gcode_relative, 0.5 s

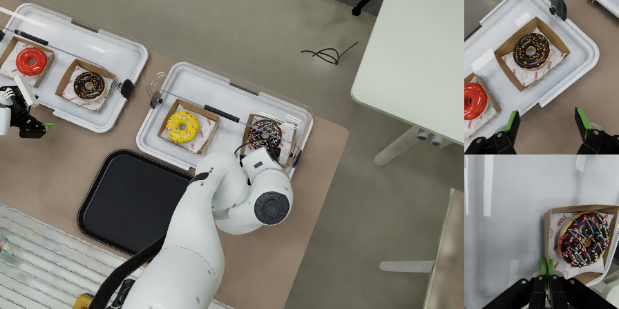R 593 -420 28, 46 9 -88, 87 16 47, 5. L 471 215 88, 44 -19 -88, -57 -81 -11, 88. Camera 348 -407 1064, 21 9 -97, 39 -92 0

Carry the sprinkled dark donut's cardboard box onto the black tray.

T1 G91 G1 X-22.3 Y22.8 Z30.7 A0.0 B0.0 C-0.1 S4.3
